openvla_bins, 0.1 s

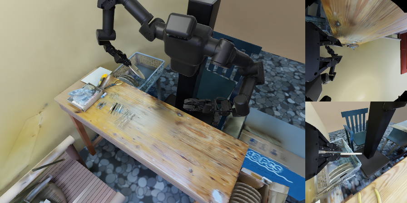R -193 -301 1572, 57 37 73, -72 65 24, 7. L 202 17 1176, -99 -9 8, 1 -66 -75, 40. Camera 1343, 0 -66 -75

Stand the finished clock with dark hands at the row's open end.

126 127 139 125 116 125 0 128 128 128 128 128 128 94
